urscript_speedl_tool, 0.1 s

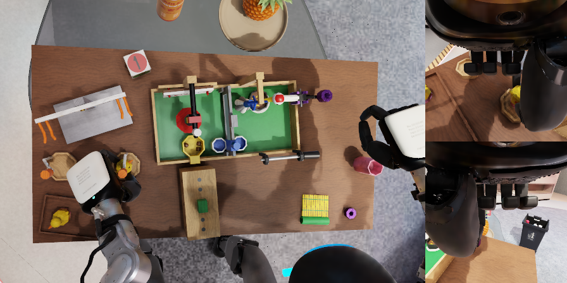R 451 710 10, -11 91 40, 22 41 -89, 0, tips -29 -88 198, -26 -104 208, -11 -72 124, 12 -75 124, 33 -86 130. L -49 827 -94, 29 95 13, -61 8 79, 31, tips 3 78 200, 4 127 207, 10 76 122, 32 81 120, 54 87 122. Camera 1016, 18 98 -5, 98 -18 0

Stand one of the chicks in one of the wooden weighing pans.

speedl(in_tool([0.000, 0.000, 0.000, 0.00, 0.00, 0.00]), a=5) # right
rq_move(255) # right
set_thumb([0.000, 0.000, 0.000]) # right
set_index([0.000, 0.000, 0.000]) # right
set_middle([0.000, 0.000, 0.000]) # right
set_ring([0.000, 0.000, 0.000]) # right
set_little([0.000, 0.000, 0.000]) # right
speedl(in_tool([0.008, 0.003, 0.025, 0.00, 0.00, 0.00]), a=5) # left
rq_move(255) # left
set_thumb([0.000, 0.000, 0.000]) # left
set_index([0.000, 0.000, 0.000]) # left
set_middle([0.000, 0.000, 0.000]) # left
set_ring([0.000, 0.000, 0.000]) # left
set_little([0.000, 0.000, 0.000]) # left
